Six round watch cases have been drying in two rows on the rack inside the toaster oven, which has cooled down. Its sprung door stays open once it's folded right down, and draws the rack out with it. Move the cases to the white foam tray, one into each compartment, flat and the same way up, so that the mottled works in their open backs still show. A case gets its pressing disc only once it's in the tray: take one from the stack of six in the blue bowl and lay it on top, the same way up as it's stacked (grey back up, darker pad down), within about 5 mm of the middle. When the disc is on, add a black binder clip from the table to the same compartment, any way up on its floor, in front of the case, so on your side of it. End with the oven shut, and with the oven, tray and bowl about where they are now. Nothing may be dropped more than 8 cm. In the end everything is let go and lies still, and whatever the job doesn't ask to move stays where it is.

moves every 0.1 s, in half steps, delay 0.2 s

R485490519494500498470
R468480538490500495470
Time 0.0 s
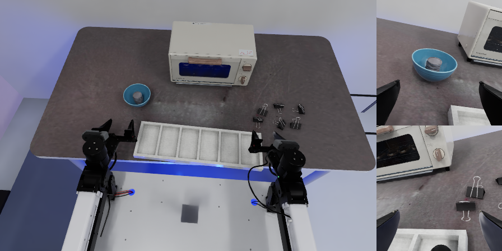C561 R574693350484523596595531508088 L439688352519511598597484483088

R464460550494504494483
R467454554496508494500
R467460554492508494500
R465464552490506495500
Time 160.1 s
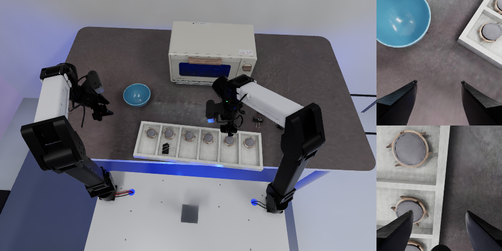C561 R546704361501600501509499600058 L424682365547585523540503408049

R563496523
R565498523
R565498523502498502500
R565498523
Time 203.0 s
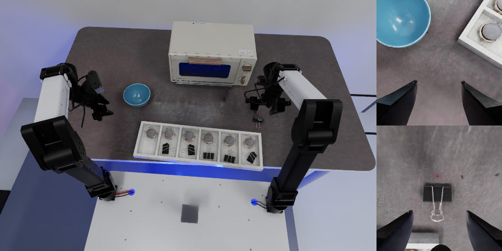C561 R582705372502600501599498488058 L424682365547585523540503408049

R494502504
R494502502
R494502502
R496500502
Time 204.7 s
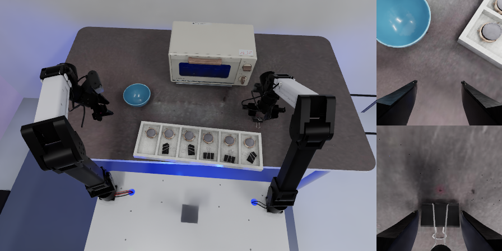C561 R581717373501600502599500487040 L424682365547585523540503408049

R498504498498500500490
R498504498498500500490
R500476498
R500450496
R500430496
R500424496
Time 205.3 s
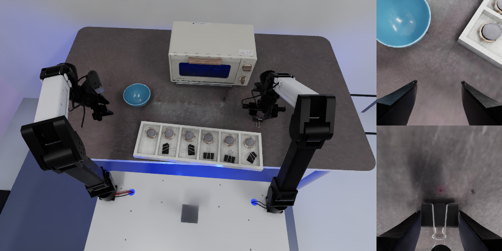C561 R581714373501600502599500487040 L424682365547585523540503408049

R500454494
R500482492
R500498494
hold
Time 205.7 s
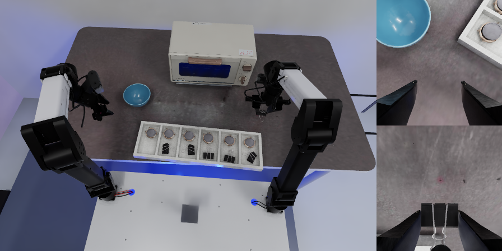C561 R581704373501600502599500487040 L424682365547585523540503408049

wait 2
R494498502
R475496511502502500490
R447496525
R418496532502504502490
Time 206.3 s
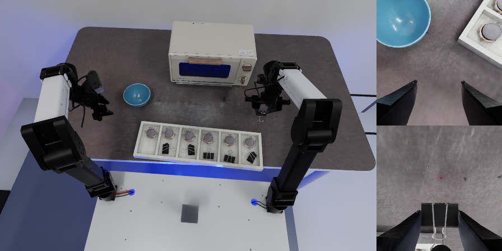C561 R579704373500600502599500487040 L424682365547585523540503408049

R392496536504506502490
R367494531504508502490
R343496522504510504490
R324498507502510504490
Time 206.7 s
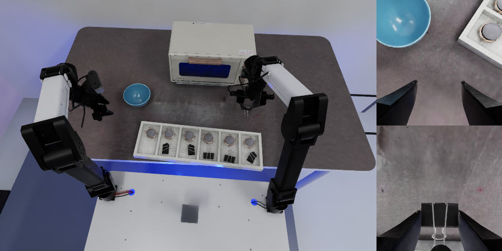C561 R558703380499600505599502487040 L424682365547585523540503408049

R311500488502512504490
R304502466502512504490
R307504444502512506490
R314506423500512506490
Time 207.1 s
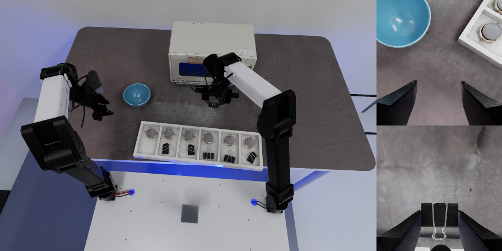C561 R520702379494600507598507484040 L424682365547585523540503408049

R327506407500514506490
R344510394500512504490
R368510393500512504490
R393512399498512502490
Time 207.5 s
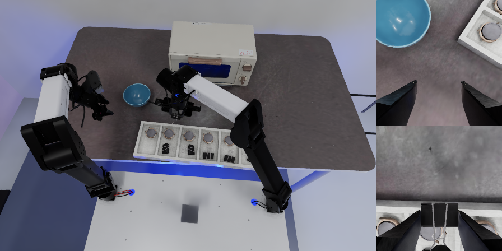C561 R483702360488599507597514481040 L424682365547585523540503408049

R420510414500512502490
R447510435500510500490
R472508465502506498490
R494508492502506498490
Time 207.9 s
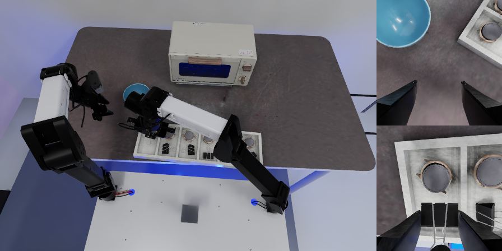C561 R464703341484599506596517477040 L424682365547585523540503408049

R506508508502504496490
R505504510
R505504510
R506508508
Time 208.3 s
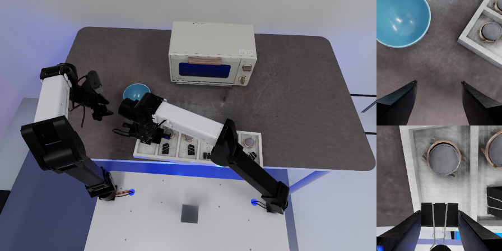C561 R462703339484599506596517476040 L424682365547585523540503408049

R504508508
R502504508
R502504504
hold
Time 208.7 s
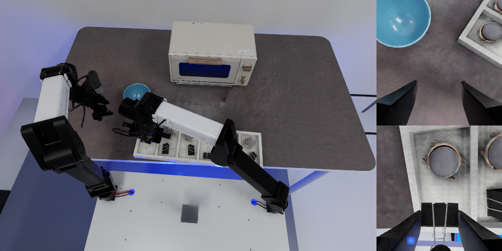C561 R463704340485599506596516476040 L424682365547585523540503408049

hold
hold
R498528500502500504490
R492554500505500510490
R484550505507500514490
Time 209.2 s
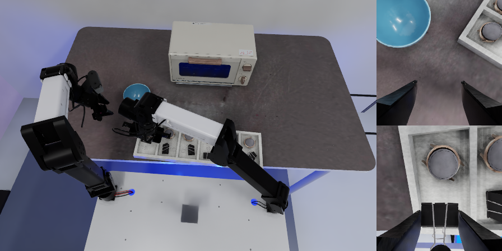C561 R464707340487599506596514475040 L424682365547585523540503408049

R480532509507500514490
R484510507505500510490
R486502507504500506490
R486502507502500506514
